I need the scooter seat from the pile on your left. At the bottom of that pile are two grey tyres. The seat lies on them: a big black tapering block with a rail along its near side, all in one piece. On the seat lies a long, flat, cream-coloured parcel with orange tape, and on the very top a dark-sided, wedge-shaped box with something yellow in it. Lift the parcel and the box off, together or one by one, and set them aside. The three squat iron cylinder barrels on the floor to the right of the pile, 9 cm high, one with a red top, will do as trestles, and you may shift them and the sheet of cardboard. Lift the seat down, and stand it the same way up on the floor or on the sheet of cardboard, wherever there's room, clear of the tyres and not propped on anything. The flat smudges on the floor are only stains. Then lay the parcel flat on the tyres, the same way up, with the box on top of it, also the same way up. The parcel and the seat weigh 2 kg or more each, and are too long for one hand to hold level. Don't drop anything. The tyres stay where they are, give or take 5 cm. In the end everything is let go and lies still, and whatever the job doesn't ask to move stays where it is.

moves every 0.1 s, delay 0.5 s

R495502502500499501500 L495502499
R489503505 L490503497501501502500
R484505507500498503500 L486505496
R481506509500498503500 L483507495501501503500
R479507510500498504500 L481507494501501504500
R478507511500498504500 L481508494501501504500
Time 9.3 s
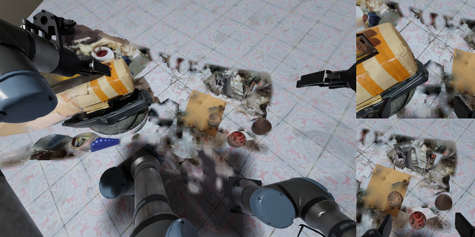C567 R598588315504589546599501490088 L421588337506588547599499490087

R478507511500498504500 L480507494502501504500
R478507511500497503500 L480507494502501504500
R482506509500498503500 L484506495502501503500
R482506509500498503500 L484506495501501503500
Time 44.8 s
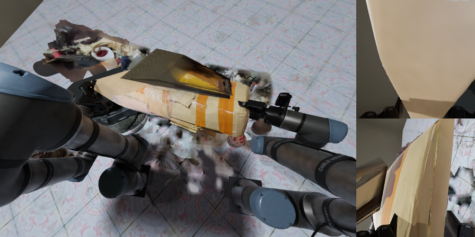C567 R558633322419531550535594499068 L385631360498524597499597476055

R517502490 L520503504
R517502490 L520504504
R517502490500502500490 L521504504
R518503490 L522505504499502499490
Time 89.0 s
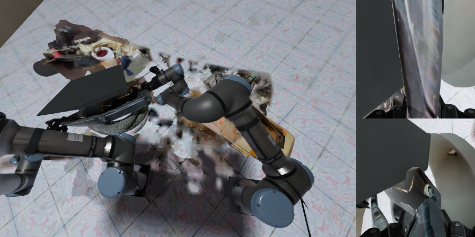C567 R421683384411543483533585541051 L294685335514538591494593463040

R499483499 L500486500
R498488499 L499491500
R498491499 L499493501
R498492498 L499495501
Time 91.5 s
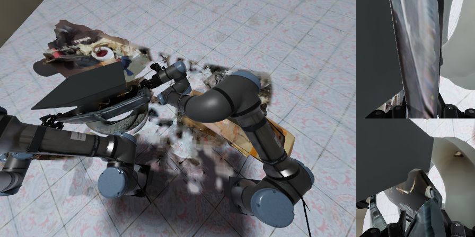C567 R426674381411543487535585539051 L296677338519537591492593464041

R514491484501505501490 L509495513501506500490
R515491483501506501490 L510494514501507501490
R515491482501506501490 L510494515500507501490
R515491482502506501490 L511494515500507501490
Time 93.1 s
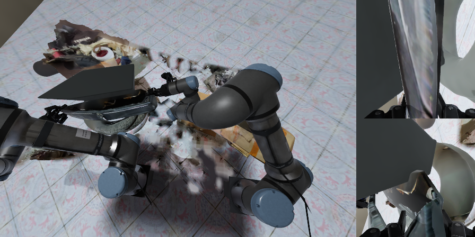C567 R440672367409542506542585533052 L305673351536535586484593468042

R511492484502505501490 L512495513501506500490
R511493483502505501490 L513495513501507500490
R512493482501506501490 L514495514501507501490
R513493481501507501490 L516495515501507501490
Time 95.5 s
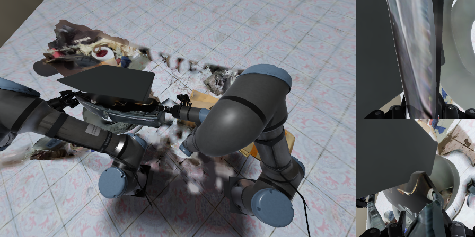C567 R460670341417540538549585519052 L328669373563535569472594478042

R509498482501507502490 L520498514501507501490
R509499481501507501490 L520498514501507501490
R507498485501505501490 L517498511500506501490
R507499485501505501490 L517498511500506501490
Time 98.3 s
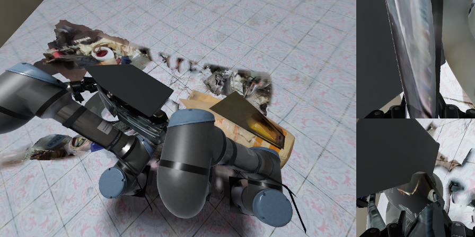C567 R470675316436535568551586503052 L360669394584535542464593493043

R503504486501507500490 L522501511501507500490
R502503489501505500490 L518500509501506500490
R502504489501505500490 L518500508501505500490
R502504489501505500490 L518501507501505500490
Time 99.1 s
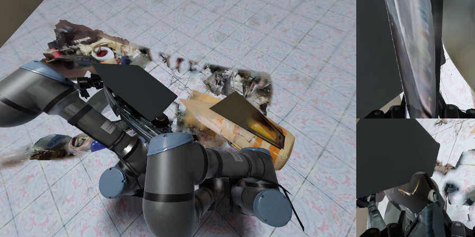C567 R471677309443534575551586499052 L370670399587535533463593498043

R504505488501506500490 L523502507501506500490
R504506487501506500490 L523502507501507500490
R503504490501505501490 L519501506500505500490
R503505490501505501490 L519501505500505500490
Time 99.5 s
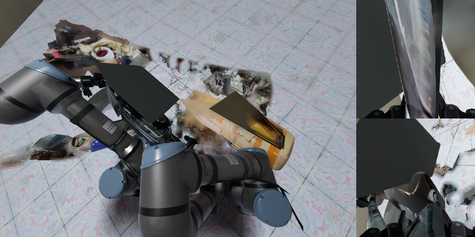C567 R471679306447534578550586497052 L374671401589535529463593500043

R504505490501505501490 L519501504500505501490
R505505489501505500490 L521501503501505501490
R505505488501505500490 L522502503501505501490
R506506488501506500490 L523502503501505501490
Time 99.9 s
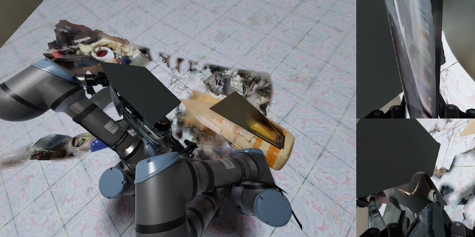C567 R472680303450533580550587495052 L380672402590535525463593503043

R506506488501506500490 L523503503501505501490
R506506488501506500490 L524503503501505500490
R506505488501505500490 L523503503501505500490
R505504490501504500490 L519502502501505500490
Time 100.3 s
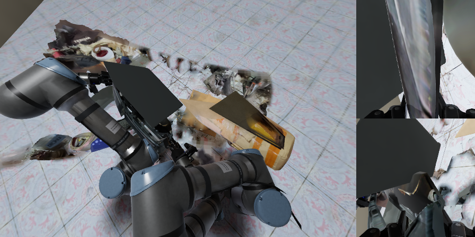C567 R472682301453532582549587494052 L384673403591536522463593504043

R506504490500504501490 L519502501500504500490
R506504490500504501490 L519502500500504501490
R507504489500504501490 L521502499500504501490
R508505488501504501490 L522502499501504501490
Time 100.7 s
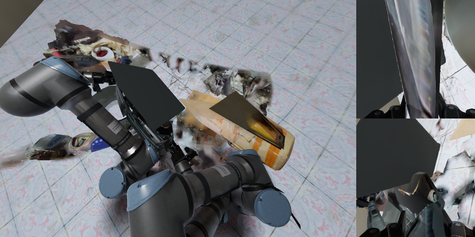C567 R473684298457532584549587492052 L390674404591536518462592506043

R509505488501504501490 L522502498501504501490
R509505488501504501490 L523501498501504501490
R509504488501504501490 L523501498501504501490
R509504487501504501490 L523501498501504501490
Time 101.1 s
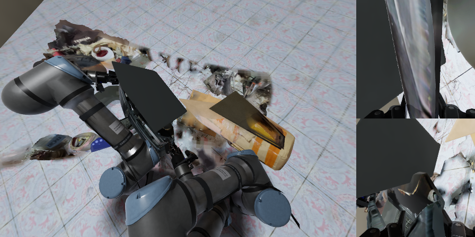C567 R475686295460532586548587490052 L396675404592536514462592508043

R507503490501503501490 L519500499501503501490
R508503489501503501490 L519500498501503501490
R508503489500503501490 L519500497501503501490
R509504488500503501490 L520501496500503501490
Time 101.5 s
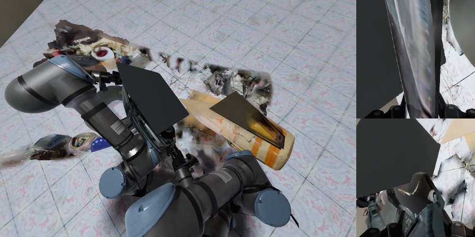C567 R477687292463532587547588488052 L401677404592537511462592509043

R510505487500503501490 L521501495500503501490
R510506487500503501490 L521501494500503501490
R511506486500503500490 L522501494501503501490
R511506486500503500490 L522501494501503502490
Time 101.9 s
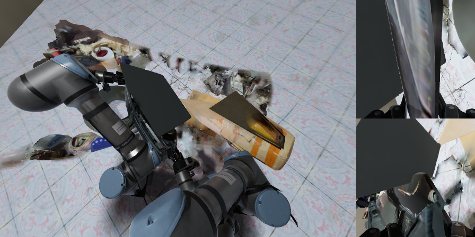C567 R478689289465531589546588487052 L406678403592537508462592510043

R510506486500504500490 L522501494501503502490
R508504489500503501490 L518501495501503501490
R508504488500503501490 L517501494
R508504487 L517501493500503501490
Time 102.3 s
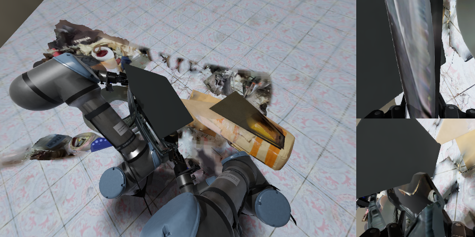C567 R481690286467531589545588486052 L412679402592538506462592511043

R509505486500503501490 L519501492
R509505485 L520501491500503501490
R510506484500503501490 L521502491
R510506484 L521502490500503501490
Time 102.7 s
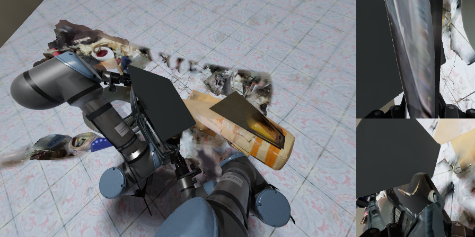C567 R483692283470531590544588485052 L416680401592539504461591512043

R510506484500503501490 L521502490501503501490
R510506484 L521502490501503501490
R508504487 L517501492
R508504486500502501490 L516501491
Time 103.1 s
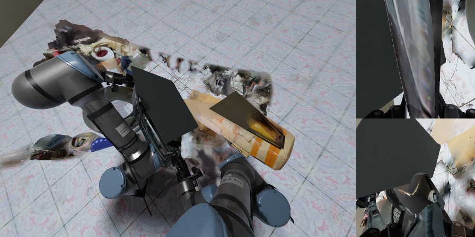C567 R485693279472531591543589483052 L422681398592539501461591513043

R507504485 L516501490500502501490
R507504484500503501490 L517502489
R508505483 L518502488500503501490
R508505482500503500490 L519502488500503501490
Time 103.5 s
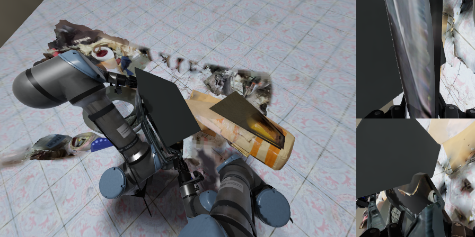C567 R487695275473531591542589482052 L427683396592540499461591514043

R509505482 L519502487500503501490
R509505482500503500490 L520502487500503501490
R509505482 L519502487
R507504486 L515501490
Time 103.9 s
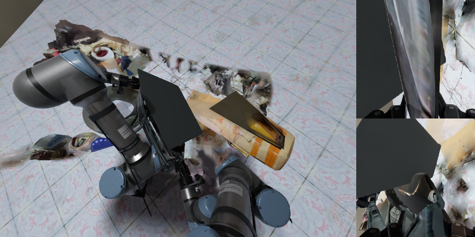C567 R489696272475531592541589482052 L431684394592540497461591514043

R507504486500502500490 L515502489501502501490
R506504485500502500490 L515502489
R506504483500503500490 L516502488501503501490
R507504482500503500490 L517503486
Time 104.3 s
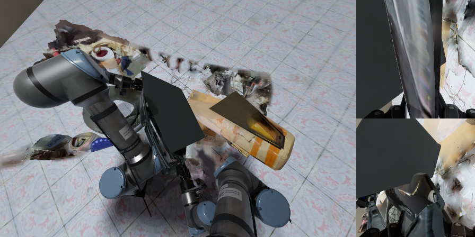C567 R491698267477531592540589480052 L436685390591541495460591515043

R507505481500503500490 L517503485500503501490
R507505481500503500490 L517503485
R507505481 L518503485500503500490
R507505481500503500490 L518503485
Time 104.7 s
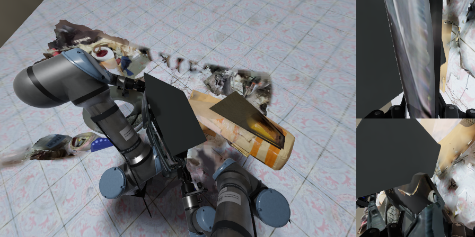C567 R492699264478531593540589479052 L439686388591541494460590515043

R506503485 L514502488
R505503484 L514502488500502500490
R504503484500503500490 L514502487500503501490
R504504482 L515503486500503501490
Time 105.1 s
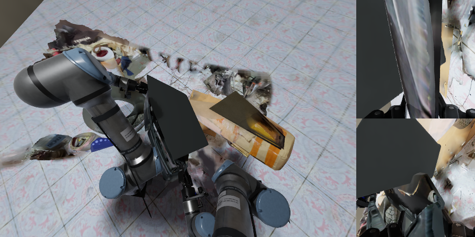C567 R494700259480531593539590478052 L444688384590542491460590516043

R504504481500503500490 L515503485500503501490
R504504480500503500490 L516504484500503500490
R505504480500503500490 L516504484500503500490
R505504480500503500490 L516504484500503500490
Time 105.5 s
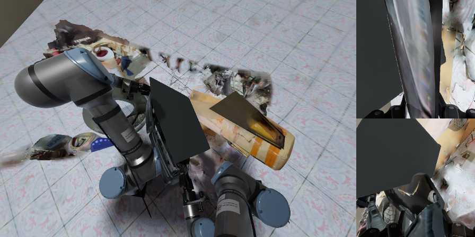C567 R495701254482531593538590477052 L448689381590542489460590517043

R504504479500503500490 L516504483500503500490
R504503484 L513502487
R503503483500503500490 L513503487500503500490
R502503483 L513503486
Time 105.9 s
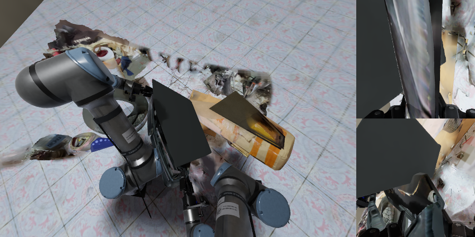C567 R496702250484532594537590476052 L452691378590542487460590517043

R501503482500503499490 L514504485500503500490
R501503480500503499490 L514504484500503500490
R501504480500503499490 L515504483500503500490
R501504479500503499490 L515505483500504500490
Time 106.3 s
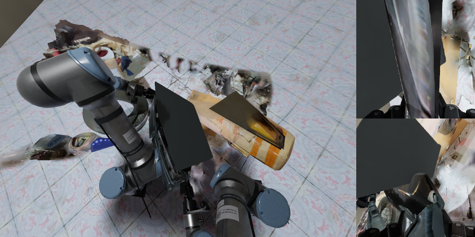C567 R497704245487532594536590475053 L456692373589542485461590518043

R501504479500503500490 L515505483500504500490
R501504479500504500490 L515505483500504500490
R501502483 L512503486
R500502483500503500490 L512504486
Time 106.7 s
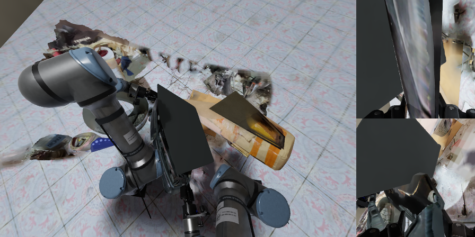C567 R497704241489532594536590473053 L459694370589542483461590518043

R500502483500503500490 L512504486500503500490
R499503482500503499490 L512505485500503500490
R498503481500504499490 L513505484500504500490
R498504480500504499490 L514506483500504500490
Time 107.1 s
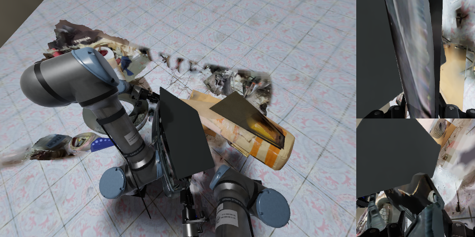C567 R497706235492533594535589472053 L463696365588542479462590519043

R498504479500504499490 L514506483500504500490
R498504479499504500490 L514507483500504500490
R498504479499504500490 L514507482500504500490
R498503483499503500490 L511506486
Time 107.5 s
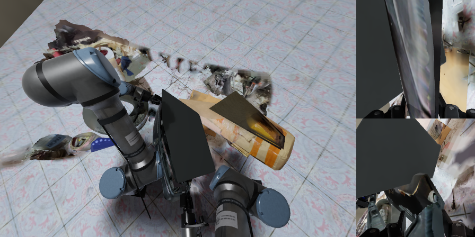C567 R497707230494533594534589471053 L466697362588542477462591520043

R498503483500503500490 L511506486500503500490
R497502483500503499490 L511506485499503500490
R496503482500504499490 L512507484499503500490
R495503481499504499490 L513507483499504500490
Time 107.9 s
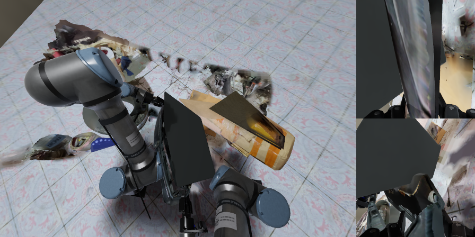C567 R496708226497533594533589469052 L469699358587542474463591520043

R495503480499504500490 L513507483499504500490
R495503480499504500490 L513508482499504500490
R495503480499504500490 L513508482499504500490
R495504479499504500490 L513508482500504500490
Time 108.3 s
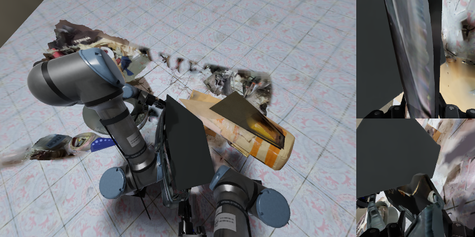C567 R496709221500534594532589468052 L473701354586541471463591521043

R496503484500504499490 L511506486500503500490
R496503484500504499490 L511506486500503500490
R495503484500504499490 L511506485500504500490
R495503483500504500490 L511507484500504500490
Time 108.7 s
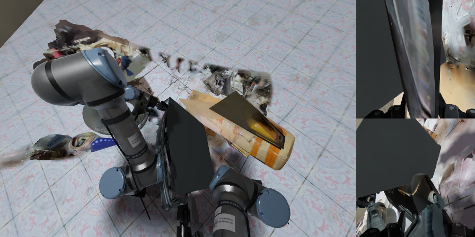C567 R494710216503535594531589466052 L476703350585541468464591521043

R494503482499504500490 L512507483499504500490
R494503481499504500490 L512508482499504500490
R493503481499504500490 L513508482499504500490
R493503480499504500490 L513508481499504500490
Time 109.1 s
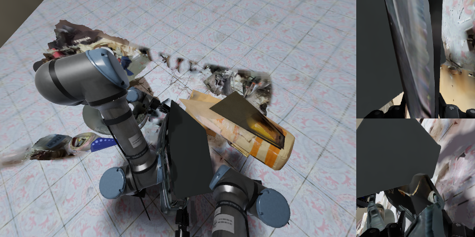C567 R493711211506535593530588464052 L479704346584541465465591522043

R493503480499505499490 L513508481499504499490
R495502484500504499490 L510506485500503499490
R495502485500504499490 L510506485500504499490
R495502485500504500490 L510506485500504500490
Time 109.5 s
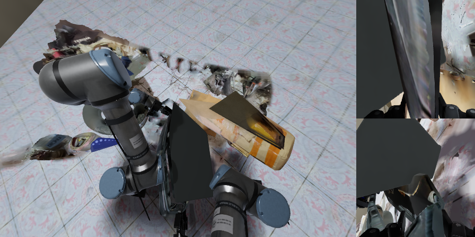C567 R492712207508536593529588463052 L481706342583541462465591522043

R494503484499504500490 L511507484500504500490
R494503483499504500490 L512507482499504500490
R493503482499504500490 L512507482499504500490
R493503482499504500490 L512507481499504500490
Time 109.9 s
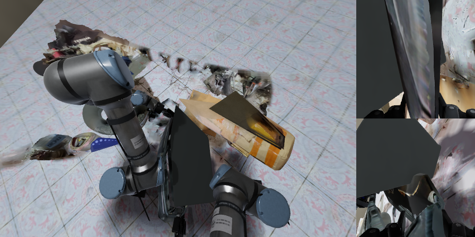C567 R490713202512537592528588461052 L485708337582540459466591523043

R493503481499504500490 L512508481499504500490
R493503481499504499490 L512508481499504500490
R495502485500504499490 L510506485499503500490
R495502485500504499490 L510506484500503500490
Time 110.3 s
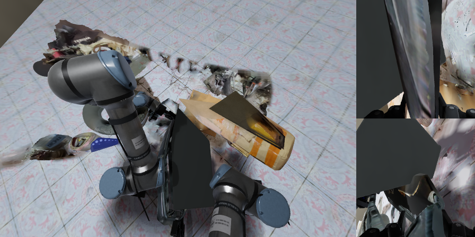C567 R489714198515538592527588460052 L488710333580540456467591524043

R495502485500504500490 L510506484500503500490
R494503484499504500490 L511506483500503500490
R494503484499504500490 L511506482499504500490
R494503483499504500490 L512507481499504500490
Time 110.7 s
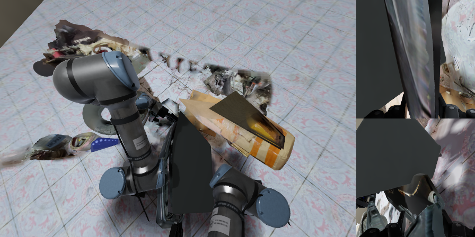C567 R487715193518538591525587458052 L491712328579540453468592524043

R494503483499504500490 L512507481499504500490
R494503482499504500490 L512507480499504500490
R494503482500504499490 L512507480499504500490
R495502486500503499490 L509505484499503500490
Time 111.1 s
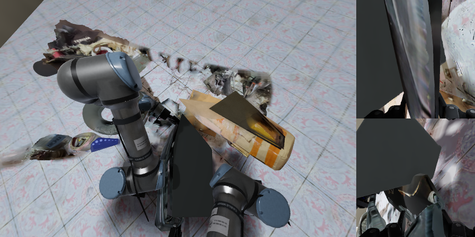C567 R486715189521539590524587457052 L493714325577540451468592525043

R495502486500503499490 L509505484499503500490
R495502486500503500490 L509505484500503500490
R494502485499504500490 L510506482500503500490
R494502484499504500490 L511506481500504500490
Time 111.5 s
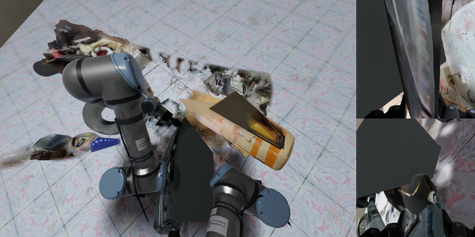C567 R485716185523539589523587456052 L496716320576540448469592525043

R494502484499504500490 L512506481499504500490
R494502484499504500490 L512506480499504499490
R494503484500504500490 L512506480499504499490
R494503484500504499490 L512507480499504499490
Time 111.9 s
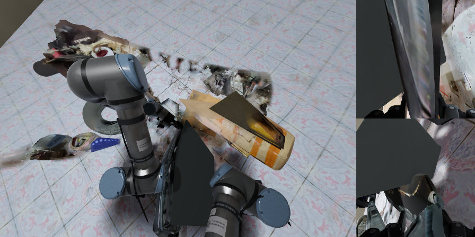C567 R483717182525540588522587455052 L498717316574539446470592525043

R495502487500504499490 L510505484
R495502487500504499490 L510505484
R495502487500504500490 L510505483499503500490
R495502486499504500490 L510506482
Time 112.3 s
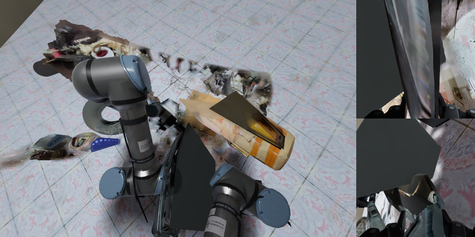C567 R482718177528541587520586453052 L501719311572539443471592526043

R495502485499504500490 L511506481499503500490
R495502485499504500490 L511506480499503500490
R495502485499504500490 L512506480499504500490
R494503485500504500490 L512506480499504500490
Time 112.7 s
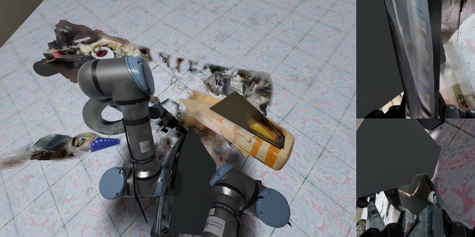C567 R481719174531541586519586453052 L504720307571538441472592526043

R494503485500504500490 L512506479499504500490
R495502487500503499490 L510505483500503500490
R495503488500503499490 L509507484500503500490
R495505488500503499490 L509508484
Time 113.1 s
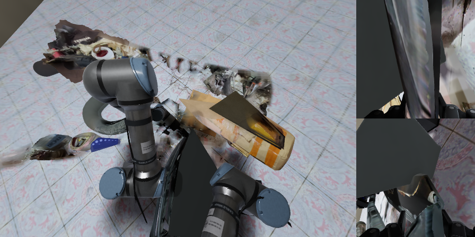C567 R479720169534542584517586451052 L507722302569538439472592526043

R495506488500503499490 L509510484499503500490
R496505491 L507508487
R497508493 L506511490
R498511495500502500490 L505513492
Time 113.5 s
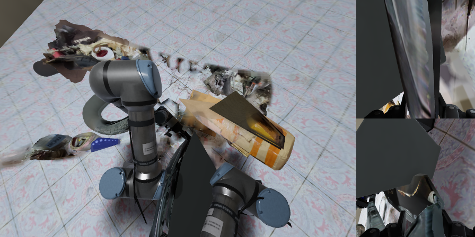C567 R478721166536542583515586450052 L509724298567538436473592527043

R499511497 L504513495
R499511499 L503512497
R499510500 L502510498
R499509500 L501510499
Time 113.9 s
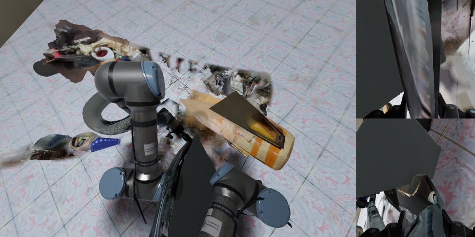C567 R477723163538542582515585450052 L511726294565538434473593527043

R500509501 L500509499
R500509501 L500510499
R500509501 L500509499
R500509501 L500510500
